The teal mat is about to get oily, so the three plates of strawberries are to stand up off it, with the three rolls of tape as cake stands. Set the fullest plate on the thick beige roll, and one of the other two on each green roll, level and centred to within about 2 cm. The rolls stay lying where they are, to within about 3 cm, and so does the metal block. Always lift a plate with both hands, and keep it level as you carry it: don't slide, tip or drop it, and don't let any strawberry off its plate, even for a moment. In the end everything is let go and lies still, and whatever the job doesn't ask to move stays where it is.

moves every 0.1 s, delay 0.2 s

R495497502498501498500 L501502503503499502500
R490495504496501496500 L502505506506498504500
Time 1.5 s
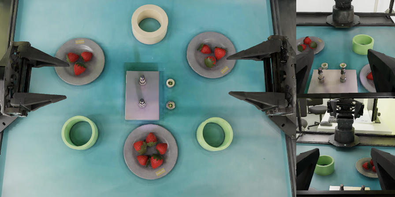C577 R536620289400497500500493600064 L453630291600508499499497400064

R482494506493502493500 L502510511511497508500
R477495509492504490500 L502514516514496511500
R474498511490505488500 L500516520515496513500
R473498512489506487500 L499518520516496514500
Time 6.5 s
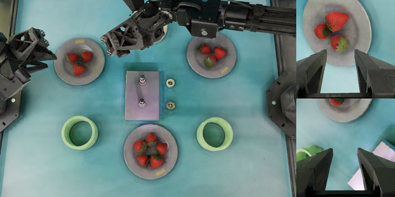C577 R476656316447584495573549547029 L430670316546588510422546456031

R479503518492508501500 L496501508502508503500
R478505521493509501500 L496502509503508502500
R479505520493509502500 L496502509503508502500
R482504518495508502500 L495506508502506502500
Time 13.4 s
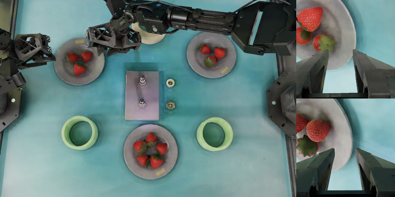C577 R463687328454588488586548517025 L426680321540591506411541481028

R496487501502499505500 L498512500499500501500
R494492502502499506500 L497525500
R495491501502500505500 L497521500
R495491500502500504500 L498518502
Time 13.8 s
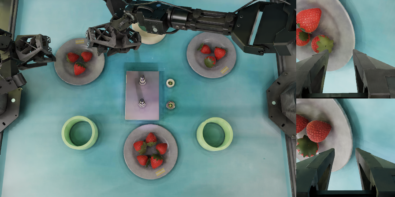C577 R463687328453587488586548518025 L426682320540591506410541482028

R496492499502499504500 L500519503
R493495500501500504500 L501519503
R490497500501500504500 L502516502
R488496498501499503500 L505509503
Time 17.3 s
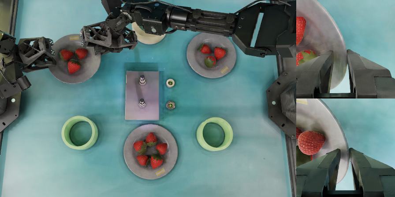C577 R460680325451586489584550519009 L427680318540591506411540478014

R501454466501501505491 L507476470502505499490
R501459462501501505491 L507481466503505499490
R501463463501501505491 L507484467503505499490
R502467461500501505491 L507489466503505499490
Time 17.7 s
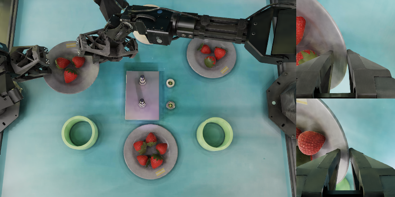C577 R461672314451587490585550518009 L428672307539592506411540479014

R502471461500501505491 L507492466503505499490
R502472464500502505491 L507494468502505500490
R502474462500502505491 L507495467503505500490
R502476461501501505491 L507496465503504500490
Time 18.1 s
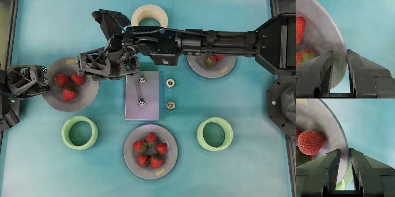C577 R462670301451587490585550516009 L429670294539592506410540481014

R502476461500501505491 L507497464502505499490
R502476459500501505491 L507498464502505499490
R502478460500501505491 L507499464502504499490
R502478462500500505492 L507499465502503499490
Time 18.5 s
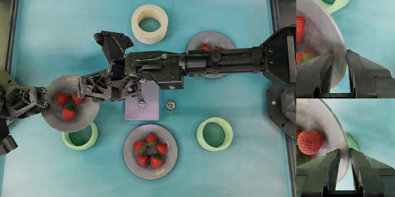C577 R463670288451587492586550515009 L430670282539592506410539484014

R502485469500500505492 L506502471502503499490
R501488477500500504492 L506504478
R501489482500500504492 L506504483
R501490485499500503492 L505503487
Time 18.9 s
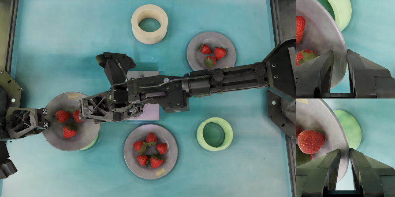C577 R464671276450587492585550514009 L431671271539592506409540486013

R499489489499500503492 L504501490
R498489492500500503492 L503502495
R498491495 L501504498
R498493497500500503492 L500507500501500500490
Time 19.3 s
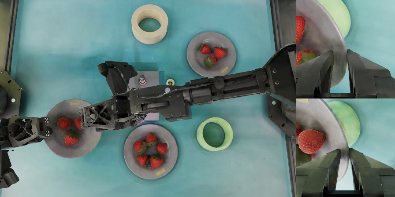C577 R465672272450587493585550514009 L431673268540591507410540487013

R498494498 L499508502
R498494498 L499508502501500501490
R498493497 L499507502
R498490498 L499505502
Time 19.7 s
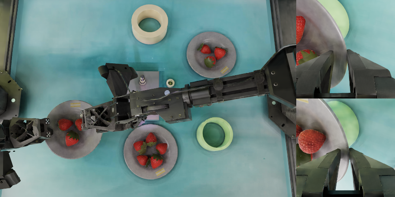C577 R465674272450586493585550514009 L431675267540591507410541487013

R498489498 L499503502
R498487498 L499502502
R499488498 L499502502
R499488498 L499502502
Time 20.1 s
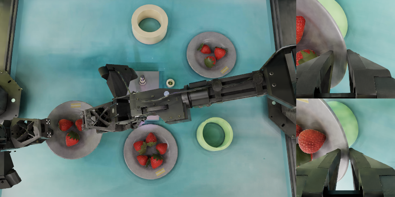C577 R465675272450586493585550514009 L431676267540591507409540487013

R498487498 L500502502
R499487498 L499502502
R499487498 L499502502
R499487498 L499502502
R499487498 L499502502
R499487498 L499502502
R499487498
R499488498
R498487498
R499488498
R499488498
R498487498
R499488498
R498487498
R499488498
R499488498
R499488498
R499488498
R499488498
R499488498
R500496496 L501504498
R501503495499500501492 L502507497
R502507494 L502508496
R501505495 L501506497
R500506494 L501507496
R500509495 L501508496
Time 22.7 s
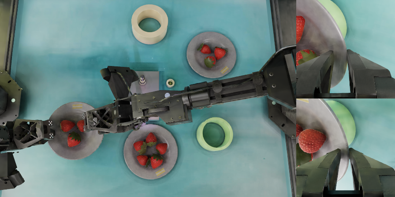C577 R465677271450586493585551514009 L432678267539592508409540487013

R500508495 L500507496
R500506496 L500505497
R499504496 L500504497
R499502496 L500502497
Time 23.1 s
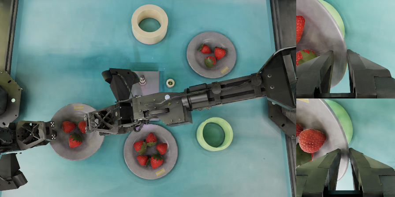C577 R466679270449586493585551514009 L432680267539592508409540487013

R499501496 L500501498
R499498497500500501519 L500499497499500499519
R499497497500499501519 L499498497499501499519
R500494497501499501514 L501494495499501498514
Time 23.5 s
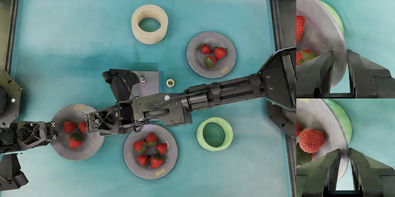C577 R466680270449586493585551513010 L432681267539592508409540487015

R500492499 L503491494498501497500
R500492500 L504491493498502497500
R499492500 L504492493498502497500
R499493500 L505492493498502497500
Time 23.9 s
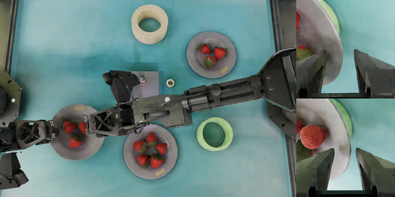C577 R466680269449586493585551513026 L431682268538592510409539486031

R498493500 L505492493498502497500
R498493500 L505492492498502497500
R499495500 L505492492498502497500
R498493500 L506492492498502497500
R498493500 L506492493498502497500
R498493500 L506492492498502497500
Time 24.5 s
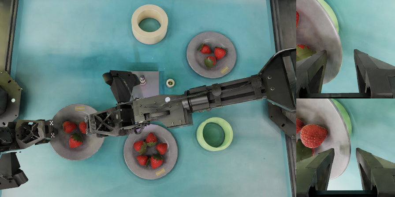C577 R466680269450586493585551513026 L430682268537592510409538486031

R498493500 L506492492498502497500
R499495500 L506492492498502496500
R499496500 L507492492498502496500
R499497500 L506492492498502497500
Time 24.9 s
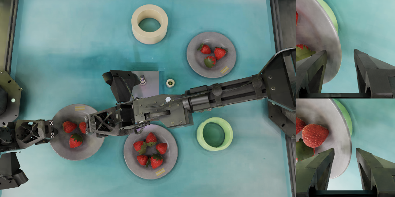C577 R466679269449586493585551513026 L430682268537592510409538486031

R499498500 L506492492498502497500
R499498500 L506492492498502497500
R499498500 L507492492498502497500
R499498500 L507492492498502496500
L507492492498502496500
R499498500 L507492492498502497500
R499499500 L506492492498502497500
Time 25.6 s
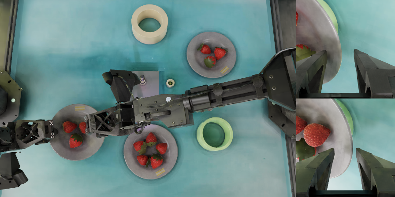C577 R466679269449586493585551514026 L430682268537592510409538486031

L506492492498502497500
R499498500 L506493492498502497500
L507492492498502496500
R499498499 L507492492498502496500
R499498500 L506492492498502497500
R499498500 L506492491498502497500
L506492492498502497500
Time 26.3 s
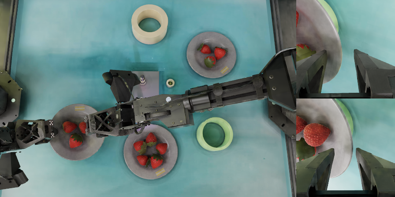C577 R466679269449586493585551514026 L430682268537592510409538486031

L507492492498502497500
L507492491497503497500
R502497500 L507487490497503496500
R504493500 L507482489497502496500
R512491495 L512474484497502495500
R519493491499499498500 L517469479496503494500
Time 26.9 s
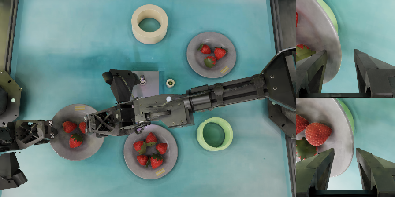C577 R466677269448585493584552514026 L430681268537592510409538486031

R527497487499495497500 L525471472497500493500
R531499485500493498500 L531474468497496493500
R527501488500493498500 L529480470498496494500
R527503490500491498500 L532482470498494493500
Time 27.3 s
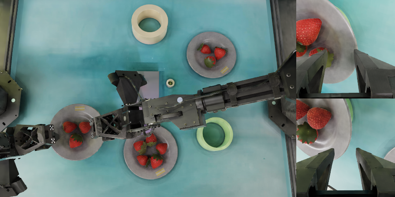C577 R471673266448585491584552516026 L435675263539591509410540484031

R529505493500488498500 L535484469498490492500
R529506495500488499500 L535485469499490492500
R529507499499488499500 L537485470499489492500
R530509500499486499500 L540486471500487492500
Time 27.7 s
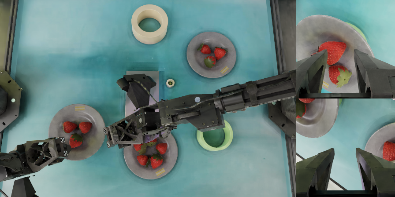C577 R480671262450585484580553528026 L444672255542590515414544473031

R525509503499489498500 L534487476499489492500
R525510507499490498500 L535487478500489492494
R528510507499488498500 L540486478500488491494
R525511508498490497500 L536486480500489492500
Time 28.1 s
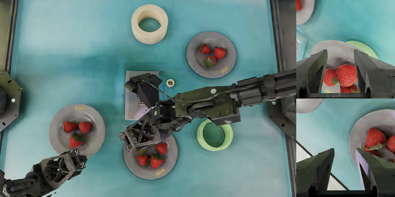C577 R489670260452584475573554542026 L455672248543587525422549461030

R527512509498491497500 L538486484500490492500
R531513510498490497500 L543486487500489492500
R532513510498490497500 L546486490500488492500
R533515510498493497500 L545487494499490492500
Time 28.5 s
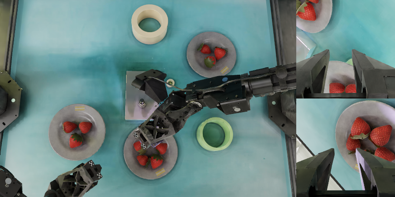C577 R497670262456584467565555553026 L466673243542584534431554452025

R531516509498495496500 L540487497499493492500
R528516508499497496500 L535487498498496493500
R524516508499498496500 L530486498498497493500
R521516507499499497500 L526485497498498494500
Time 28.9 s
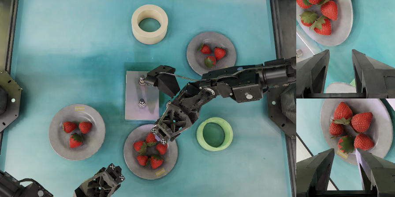C577 R507672265460583462559556559026 L478674243540582541438557446025

R515514505499500496500 L519484496498500494500
R510517503499501496500 L513486496498501494500
R508519503499501496500 L509489496498501495500
R507520503499501496500 L509491496498501495500
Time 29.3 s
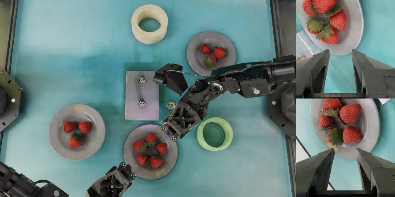C577 R512673266461583460557556560026 L483676243539581543441558444025

R508522503499501495500 L508491497499501495500
R507524503500501495500 L508491497499501495500
R508525503500501495500 L507492498498501495500
R508522502500501495500 L507491498498501495500
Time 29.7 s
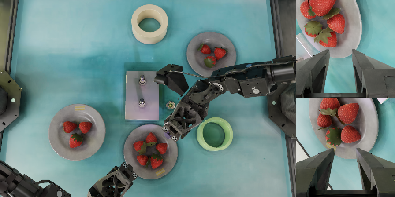C577 R512674266460583460557556560026 L484678243539581543440558444025

R507519502499502495500 L507488497498501495500
R507517502499501495500 L507486498498500495500
R507517502499501495500 L506485497498500495500
R507517502500501495500 L506485497498501495500
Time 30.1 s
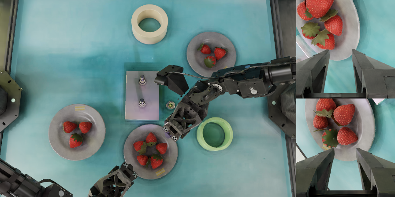C577 R512676266460583460557556560026 L484680243539581543440558445025

R507517502500501495500 L506484497498501496500
R507517502500501495500 L506485497499501496500
R507517502499501495500 L506484497499501495500
R507517502499501494500 L507484496498501495500
R508517502499501494500 L507483496498501495500
R507516502499501495500 L507483496498501495500
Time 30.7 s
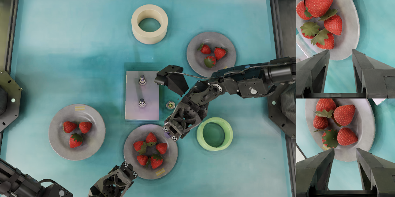C577 R512676266460583460557556560026 L484680244539581543440558444025

R507516502499501495500 L507484496498501495500
R507516502500501495500 L507484496498501495500
R507516503500501495500 L506484496498501495500
R507516502500501495500 L507484496498501495500
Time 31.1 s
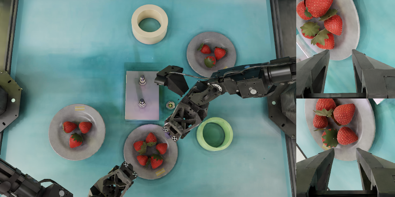C577 R512677266460583460557556560026 L484680244539581543440558444025

R507516502499501495500 L507484496498501495500
R506515503499502495500 L507484496498501495500
R509529504499502494500 L509497496499501495500
R511544506499502493500 L511510495499501495500
